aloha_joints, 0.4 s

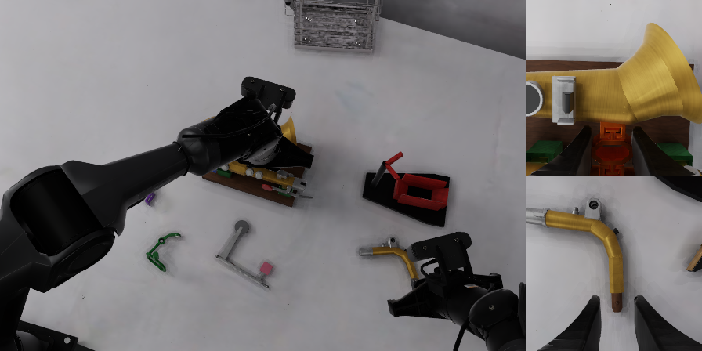R joints -1 97 -39 38 23 -64, 305 -232 42, 29 24 -93, 56 -83 -4, 21. L joints -35 124 -93 10 51 -40, 417 72 62, 25 1 -97, 3 -100 0, 27. Camera 91 -45 899, 32 12 -94, 34 -94 0
[-0.607, 2.157, -1.617, 0.169, 0.888, -0.689, 0.27, -0.012, 1.695, -0.672, 0.665, 0.393, -1.126, 0.21]

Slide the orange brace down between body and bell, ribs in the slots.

[-0.605, 2.159, -1.609, 0.169, 0.882, -0.688, 0.42, -0.012, 1.695, -0.672, 0.665, 0.393, -1.126, 0.21]
